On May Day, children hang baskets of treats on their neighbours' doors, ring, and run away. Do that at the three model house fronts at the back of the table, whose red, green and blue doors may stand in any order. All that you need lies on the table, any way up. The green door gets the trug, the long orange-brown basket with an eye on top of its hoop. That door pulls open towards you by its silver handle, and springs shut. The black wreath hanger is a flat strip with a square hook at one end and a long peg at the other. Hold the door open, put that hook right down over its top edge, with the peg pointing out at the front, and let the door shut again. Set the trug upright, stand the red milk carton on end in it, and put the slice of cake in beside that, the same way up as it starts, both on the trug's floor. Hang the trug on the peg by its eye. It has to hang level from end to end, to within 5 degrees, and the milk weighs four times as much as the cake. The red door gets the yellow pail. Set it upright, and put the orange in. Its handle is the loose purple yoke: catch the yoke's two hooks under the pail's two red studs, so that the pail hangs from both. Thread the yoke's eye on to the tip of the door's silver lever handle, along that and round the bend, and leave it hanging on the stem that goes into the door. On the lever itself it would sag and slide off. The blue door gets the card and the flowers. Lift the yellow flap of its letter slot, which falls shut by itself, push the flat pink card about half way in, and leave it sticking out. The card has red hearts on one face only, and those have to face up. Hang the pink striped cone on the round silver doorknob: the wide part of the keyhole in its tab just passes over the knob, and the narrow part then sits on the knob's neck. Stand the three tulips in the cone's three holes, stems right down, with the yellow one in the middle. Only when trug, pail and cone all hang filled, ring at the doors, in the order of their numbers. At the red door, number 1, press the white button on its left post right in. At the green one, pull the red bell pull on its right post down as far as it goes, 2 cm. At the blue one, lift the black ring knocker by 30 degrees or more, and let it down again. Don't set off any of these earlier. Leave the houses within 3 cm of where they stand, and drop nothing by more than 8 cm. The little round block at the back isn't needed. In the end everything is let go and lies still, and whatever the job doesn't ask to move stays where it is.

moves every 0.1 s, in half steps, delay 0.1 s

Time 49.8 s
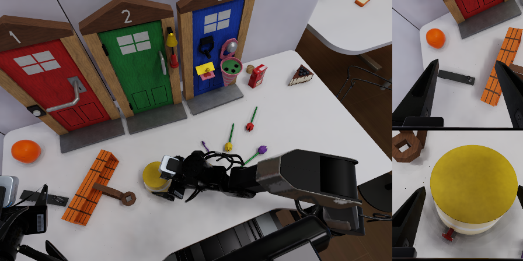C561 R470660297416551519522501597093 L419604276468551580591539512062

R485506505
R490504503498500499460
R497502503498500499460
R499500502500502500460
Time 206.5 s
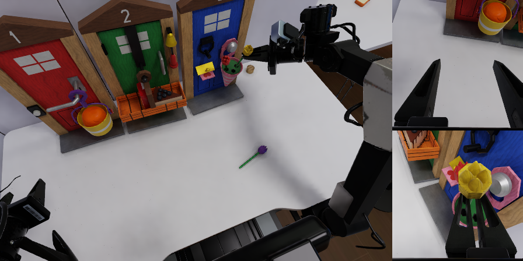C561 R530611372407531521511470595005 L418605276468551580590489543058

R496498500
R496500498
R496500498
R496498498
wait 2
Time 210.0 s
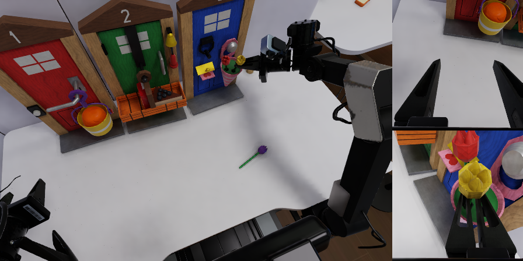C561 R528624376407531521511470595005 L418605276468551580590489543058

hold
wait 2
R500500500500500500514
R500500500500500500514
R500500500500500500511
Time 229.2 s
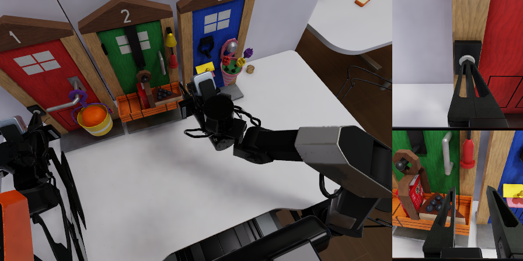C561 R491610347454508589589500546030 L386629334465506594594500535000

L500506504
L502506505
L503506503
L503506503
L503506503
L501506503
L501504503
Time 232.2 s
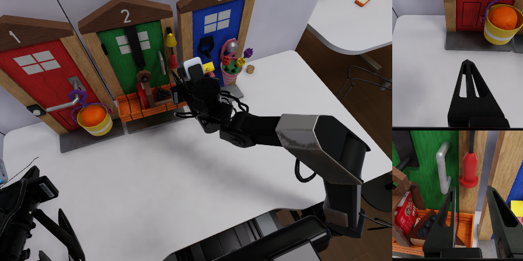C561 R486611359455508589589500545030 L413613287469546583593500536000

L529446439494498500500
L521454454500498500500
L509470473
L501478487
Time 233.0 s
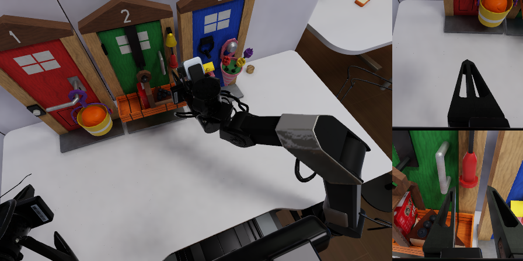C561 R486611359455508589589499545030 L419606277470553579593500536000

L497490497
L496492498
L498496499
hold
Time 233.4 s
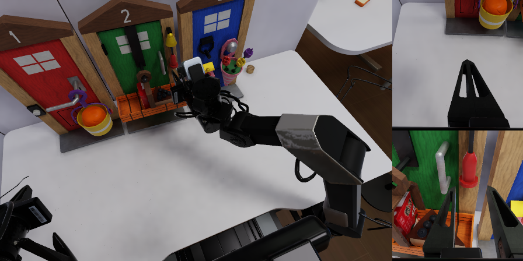C561 R486611359455508589589499545030 L419605276469552580593500536000

hold
hold
hold
R492500514497500501500
R487500527
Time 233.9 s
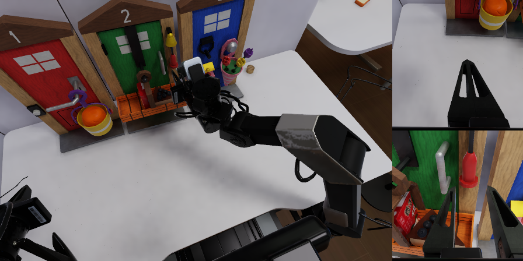C561 R485611359454509589589500546030 L419605276469551580593500536000

R489502528496502500500
R490506524
R488506519
R491504518
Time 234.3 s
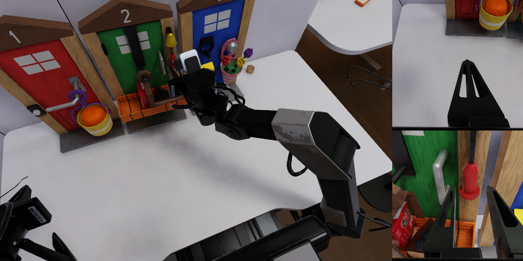C561 R483611364455510589589501545030 L419605276469551580593500536000

R493506512
R495506513
R492506514
R494504515
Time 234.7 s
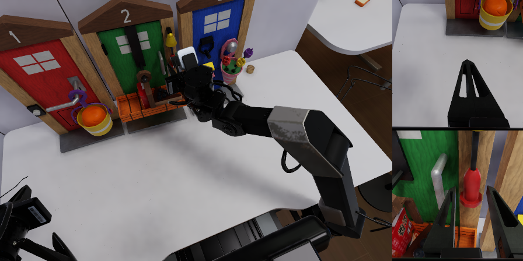C561 R482611367455510589589501545030 L419605276469551580593500536000

R495506513
R497504507499502497494
R499504502499502497494
R498502499500500500487
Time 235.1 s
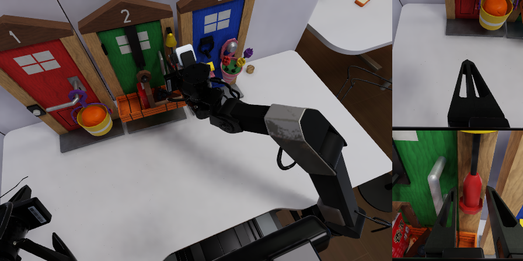C561 R481611368455510589589501545027 L419605276469551580593500536000

R498500499500500500487
R498500499500500500489
R501502498500500500491
R501500498500500500494
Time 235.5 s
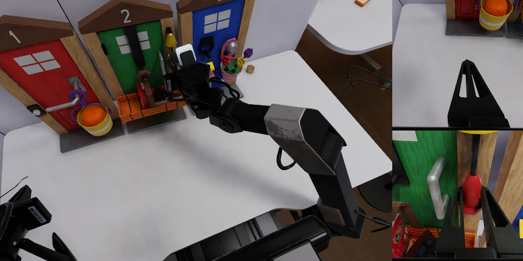C561 R481611368455510589589500545017 L419605276469551580593500536000

R498500499500500500494
R500498500500500500504
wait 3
R499512497
R499520497
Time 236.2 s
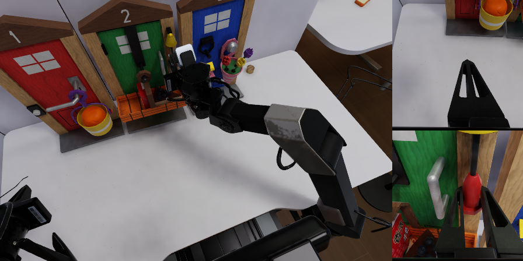C561 R481611368455510589589501545017 L419605276469551580593500536000

R497524497
R497522497
R497522497
R497522497
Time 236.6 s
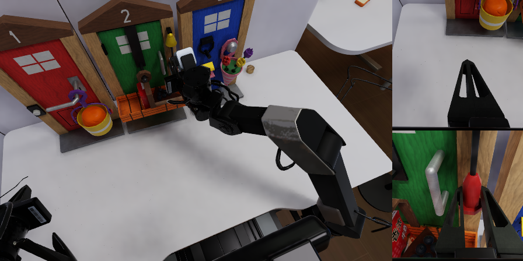C561 R481613368455509589589501545017 L419605276469551580593500536000

R497526497
R497528497
R497526497
R497520497
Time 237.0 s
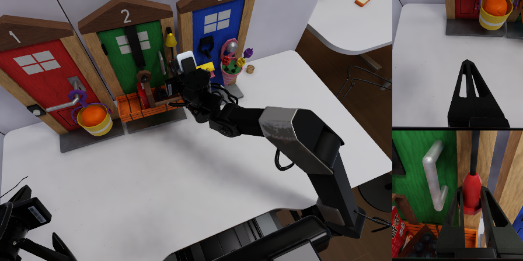C561 R481616368455509589589501545017 L419605276469551580593500536000

R497516497
R497514497
R497514497
R497514497
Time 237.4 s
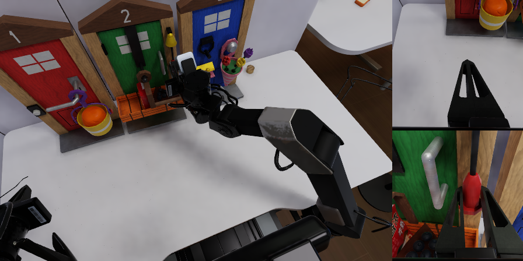C561 R481616368455509589589501545017 L419605276469551580593500536000

R497512497
R499510497
R499510497
R499510497
R499508497
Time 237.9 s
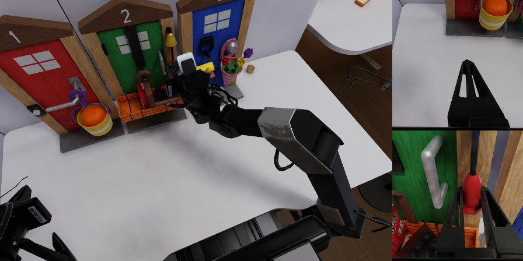C561 R481616368455508589590501545017 L419605276469551580593500536000

R499508497
R499508497
R499510497
R499508497
R499508497
R499510497
R500492500498500499490
R502474501
R502464501
R502452501
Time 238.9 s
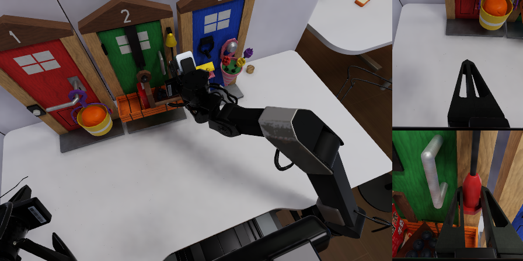C561 R481616368456511589590500544017 L419605276469551580593500536000

R502458501503498503515
R502470501503498503515
R502476501505500504511
R505474504505502504500
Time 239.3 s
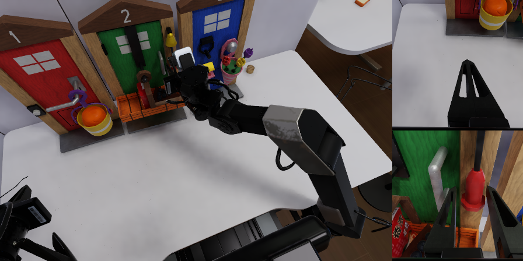C561 R481614368455512589589500545029 L419605276469551580593500536000

R505474504504500506500
R505476504504500506500
R507478505
R505484504
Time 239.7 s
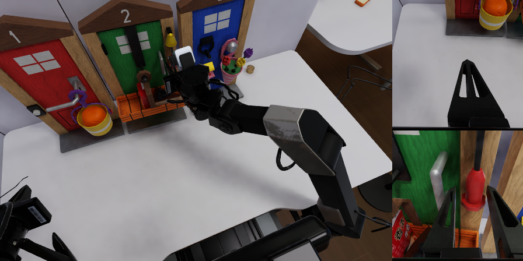C561 R481612368455511589589500545030 L419605276469551580593500536000

R503490503
R503492503
R503496503
R502496501
R500496500
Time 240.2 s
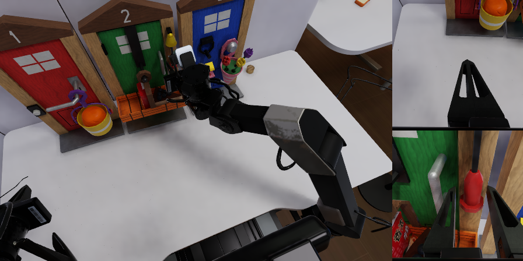C561 R481612368455510589589501545030 L419605276469551580593500536000

hold
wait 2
R508498480
R517498459
R525494450500502500470
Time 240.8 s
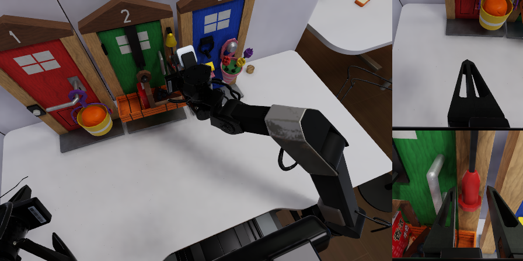C561 R483612366456510589590500544030 L419605276469551580593500536000

R526490448499502502470
R540498477499508502484
R552510504497514501500
R572530529494524500500
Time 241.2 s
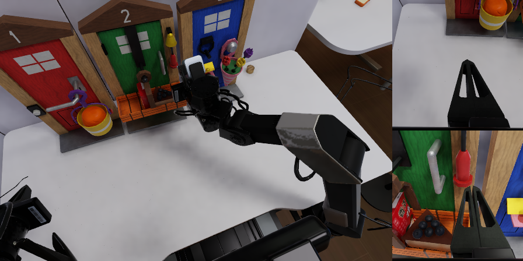C561 R489613361460511591592501540000 L419605276469551580593500536000

R589540543494530498500
R587540542494530498500
R577538538494526498500
R556530527494520498500
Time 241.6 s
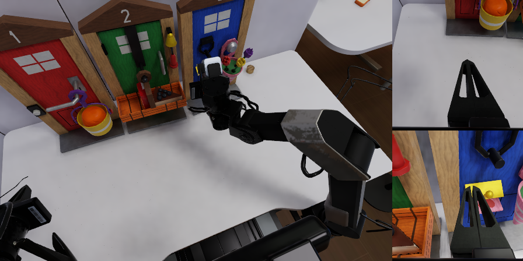C561 R505620368478515596597501522000 L419605276469551580593500536000

R543526522496516498500
R521516511499508497500
R509510506
R502504501
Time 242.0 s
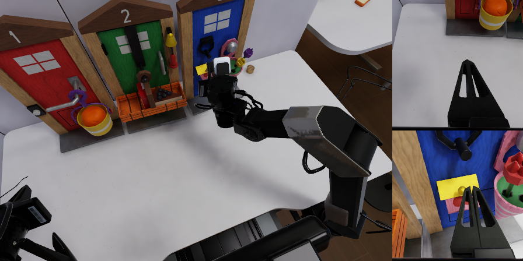C561 R510623371484516597599501516000 L419605276469551580593500536000

R502504501
R502504501
R502504501
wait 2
R491502518498500499500
R480502537496500500500
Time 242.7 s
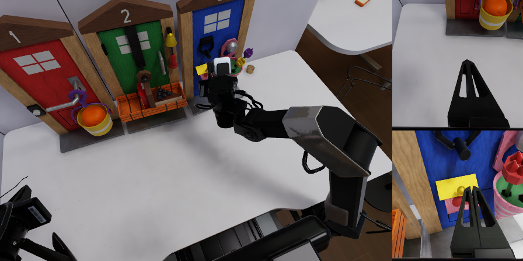C561 R510623372485517597599500515000 L419605276469551580593500536000

R479500546494500500500
R480500544
R490488520
R497476497
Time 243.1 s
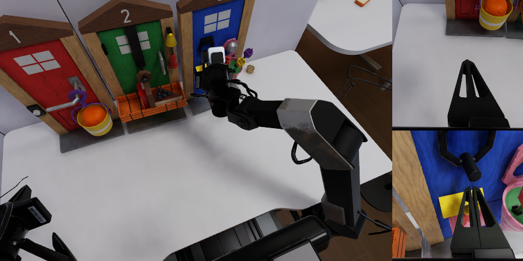C561 R507622378485519597599500515000 L419605276469551580593500536000

R504472480
R509468473
R508466469
R508468469
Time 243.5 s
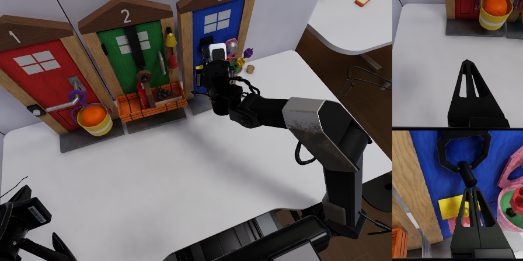C561 R509619376486520597599499515000 L419605276469551580593500536000

R507460473
R506454474
R503464482
R500476489
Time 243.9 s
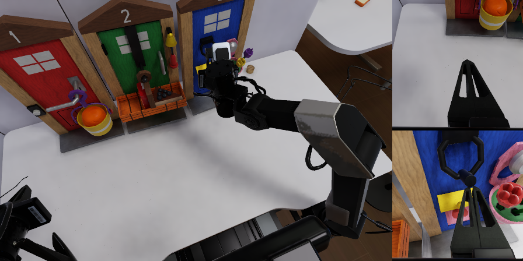C561 R510615372486521597599498515000 L419605276469551580593500536000

R498484495
R497486497
R497486497
R499486497
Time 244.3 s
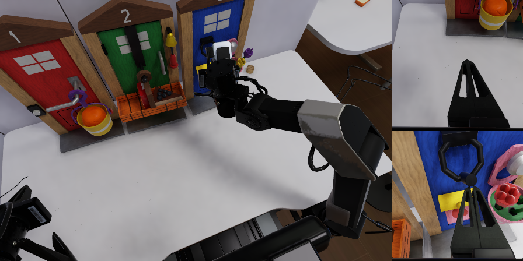C561 R510614371485521597599498515000 L419605276469551580593500536000

R499488497
R498492499
R500494500
hold
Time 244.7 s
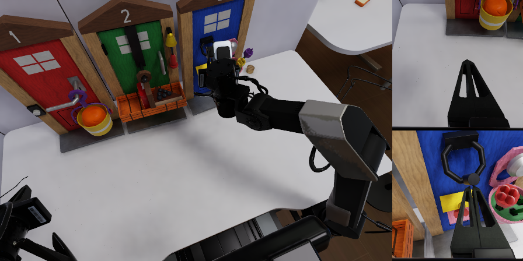C561 R510613371485521597599499516000 L419605276469551580593500536000

hold
hold
R496514509
R494530519
R491534529
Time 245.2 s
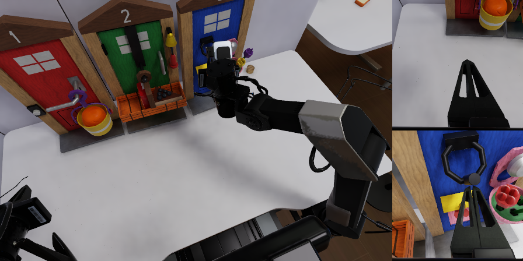C561 R509613371485520597599500516000 L419605276469551580593500536000

R491534533
R493532534
R491530533
R494538526
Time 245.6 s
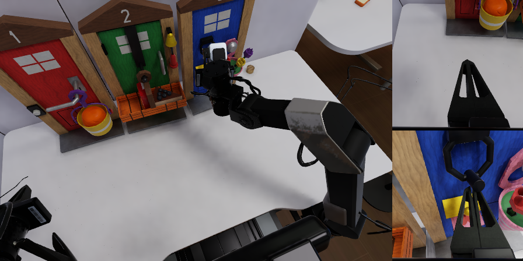C561 R507618377484519597599501516000 L419605276469551580593500536000

R498548516498500495500
R507540488496500494500
R517530464496502494500
R519520454496500494500
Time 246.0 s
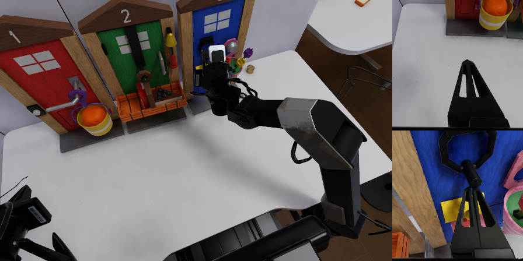C561 R508622377485518597599502515000 L419605276469551580593500536000

R515506452
R511504472
R505508487
R502512494
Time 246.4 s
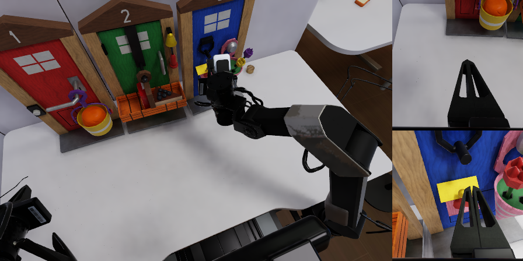C561 R510622371484518597599501516000 L419605276469551580593500536000

R500516496
R500514496
R500514496
R502512496
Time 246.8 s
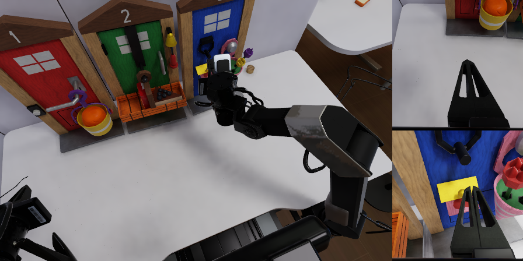C561 R510622371484518597599501516000 L419605276469551580593500536000

R501510498
R500506500
hold
hold
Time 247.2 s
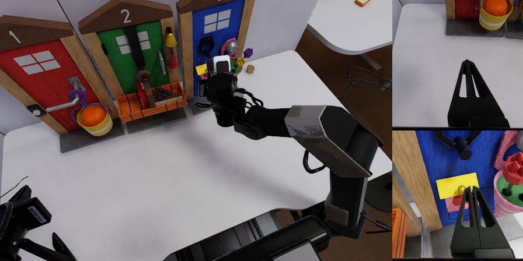C561 R510623371485519597599500516000 L419605276469551580593500536000

hold
R517500485500500500540
R533498472500500500540
R557488450498498499540
R575472438497496501520
R595448437493492497506
